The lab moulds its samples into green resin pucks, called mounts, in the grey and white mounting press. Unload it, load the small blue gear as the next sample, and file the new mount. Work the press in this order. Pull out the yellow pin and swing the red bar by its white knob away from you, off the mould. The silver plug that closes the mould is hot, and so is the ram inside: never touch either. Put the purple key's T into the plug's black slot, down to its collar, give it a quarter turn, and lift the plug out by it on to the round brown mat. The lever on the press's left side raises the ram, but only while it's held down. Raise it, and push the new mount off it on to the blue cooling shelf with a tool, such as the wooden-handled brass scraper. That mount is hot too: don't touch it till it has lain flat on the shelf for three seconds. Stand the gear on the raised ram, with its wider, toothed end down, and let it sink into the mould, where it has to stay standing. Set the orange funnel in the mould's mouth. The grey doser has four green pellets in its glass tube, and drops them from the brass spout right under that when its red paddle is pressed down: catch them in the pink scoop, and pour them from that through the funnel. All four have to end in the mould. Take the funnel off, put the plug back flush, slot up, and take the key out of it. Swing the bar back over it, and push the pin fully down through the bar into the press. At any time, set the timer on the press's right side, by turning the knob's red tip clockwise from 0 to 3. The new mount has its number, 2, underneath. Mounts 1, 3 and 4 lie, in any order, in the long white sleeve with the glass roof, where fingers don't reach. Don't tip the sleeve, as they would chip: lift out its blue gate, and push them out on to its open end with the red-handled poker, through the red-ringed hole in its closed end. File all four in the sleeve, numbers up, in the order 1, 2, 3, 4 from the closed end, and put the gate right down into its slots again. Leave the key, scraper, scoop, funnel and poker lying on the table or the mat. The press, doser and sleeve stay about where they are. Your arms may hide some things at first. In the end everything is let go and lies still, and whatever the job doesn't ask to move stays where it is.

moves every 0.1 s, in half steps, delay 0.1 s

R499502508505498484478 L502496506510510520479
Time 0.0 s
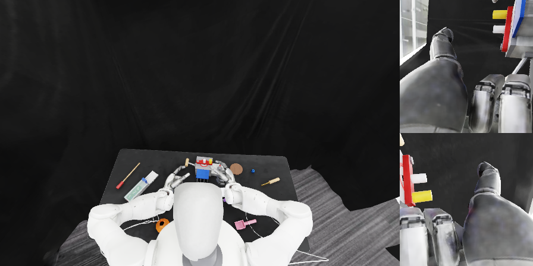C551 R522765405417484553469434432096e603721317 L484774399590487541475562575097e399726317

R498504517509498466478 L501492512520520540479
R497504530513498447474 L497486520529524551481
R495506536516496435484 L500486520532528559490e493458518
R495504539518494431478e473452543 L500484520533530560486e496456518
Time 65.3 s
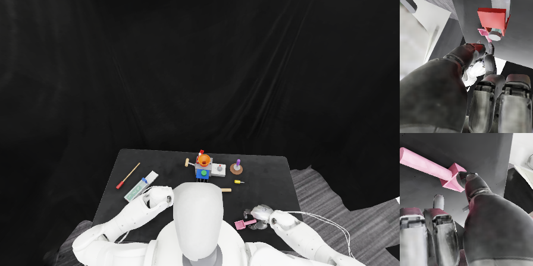C551 R568792334458590489525500403035e625702264 L501762343551583478565479573007e392736295

R502518503498500507500
R505538506497500515500
R504536505497500510500
R500528500
R498520497
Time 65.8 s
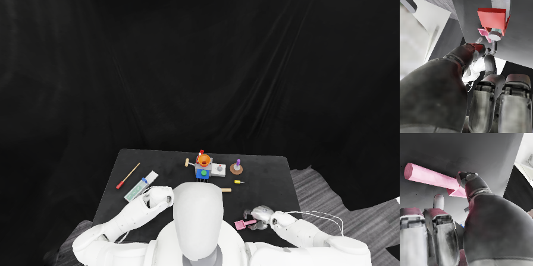C551 R569799335452587488525500403035e625697279 L501762343551583478565479573007e392736295

R499512498
R500506500500500500488
R500502500500500500488
R500502500500500500486
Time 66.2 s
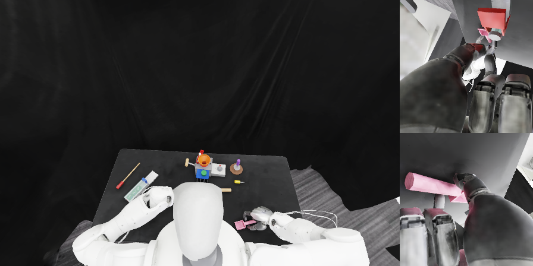C551 R569801335452587488525500403022e625695285 L501762343551583478565479573007e392736295

R500502500500500500491
R500502500500500500492
R500502500500500500495
R502502499500500500495
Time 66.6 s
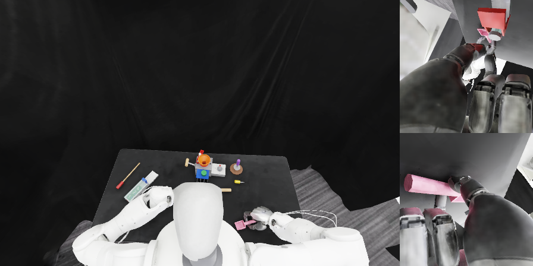C551 R568801335452587488525500403014e625695285 L501762343551583478565479573007e392736295

R502502499500500500495
hold
hold
R500472500
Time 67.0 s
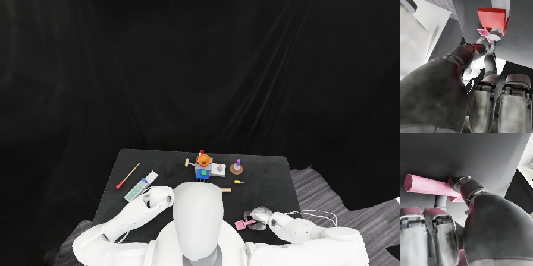C551 R568801335451587488525501403013e625697280 L501762343551583478565479573007e392736295

R500442500
R480446513
R463462524498502504490
R442486529
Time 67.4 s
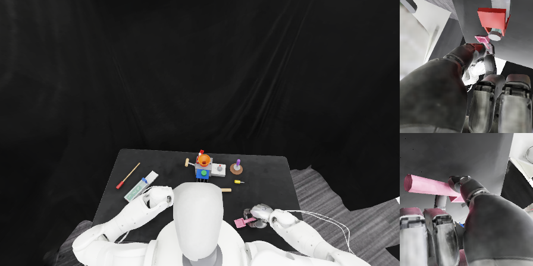C551 R566792336451586487525500403013e625702269 L501762343551583478565479573007e392736295

R428504535498498504490
R418512537500496500490
R404514538499494498490
R404512538500496497490
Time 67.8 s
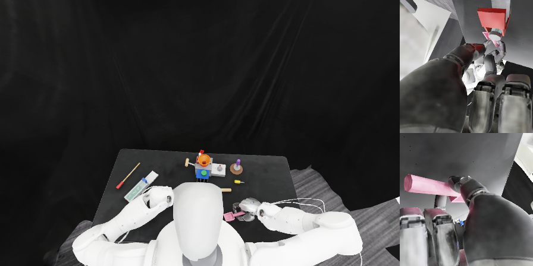C551 R550792345450586486526499403013e621691298 L501762343551583478565479573007e392736295

R409512539505498496490
R449506522
R485502504
hold
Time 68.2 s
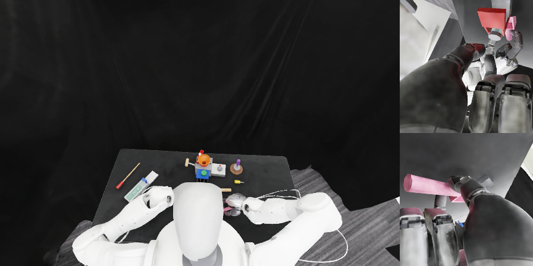C551 R536794351452587487527500404013e613692314 L501762343551583478565479573007e392736294

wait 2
R485502497504504502490 L501512502
R471502495505506504490 L501522502
R466502491505504504490 L500526500500498500500
R467502493507504502490 L500526500
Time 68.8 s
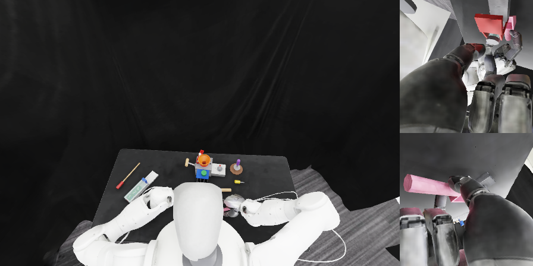C551 R532794350451587491524503403013e612693316 L501765344551583478565479573007e392736294

R468502491 L500526500
R468500491 L500526500
R470500493 L500514500
R471500495
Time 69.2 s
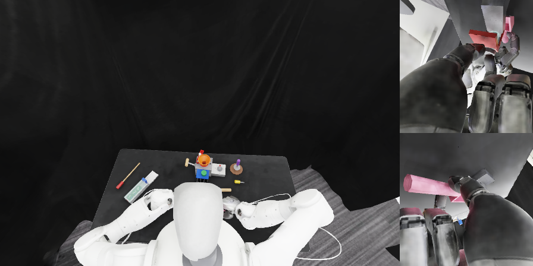C551 R526794349450586494523506403013e609695319 L501770344551583479565479573007e392737293

R470500493
R470500493
R484500495
R495498496
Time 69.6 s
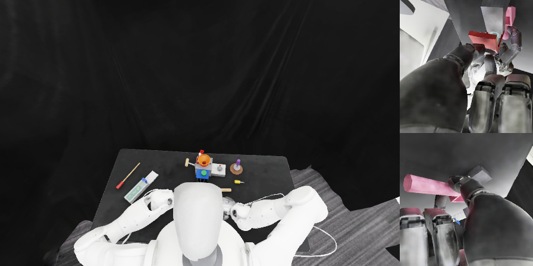C551 R520794347450586493523506403013e606697322 L501770344551583479565479573007e392737293

hold
hold
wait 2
L500504500
L500506500
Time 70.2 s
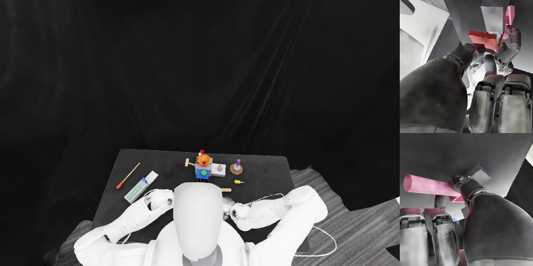C551 R520794347450586493523506403013e606697323 L501771344551583479565479573007e392738293

L500506500
L500506500
L500506500
L500506500
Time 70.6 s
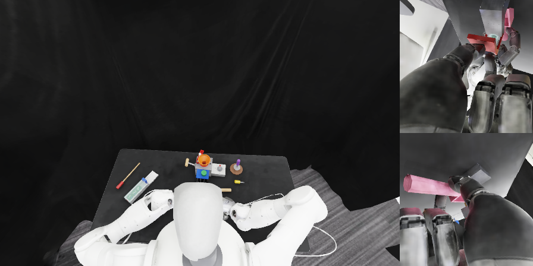C551 R520794347450586493523506403013e606697323 L501772344551583479565479573007e393738293

L500506500
L500506500
L500508500
L500506500
